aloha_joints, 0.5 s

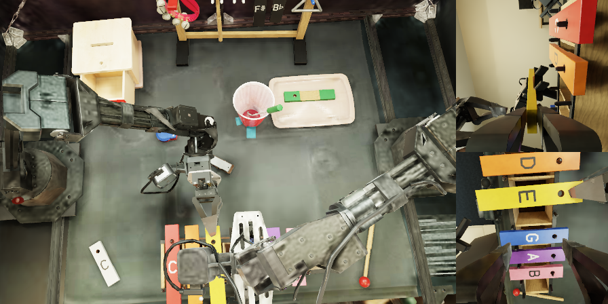R joints 27 23 -31 -5 87 27, -217 -9 225, 0 18 -98, 100 0 0, 59. L joints 9 32 13 95 -96 48, -157 46 163, -100 -2 0, 0 -5 -100, 10. Camera -201 6 854, 28 0 -96, -6 -100 -1
[0.152, 0.557, 0.231, 1.662, -1.676, 0.840, 0.16, 0.472, 0.406, -0.538, -0.085, 1.522, 0.471, 0.99]

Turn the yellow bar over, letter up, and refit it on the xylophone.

[0.160, 0.580, 0.233, 1.665, -1.674, 0.823, 0.00, 0.472, 0.406, -0.538, -0.085, 1.522, 0.471, 1.00]
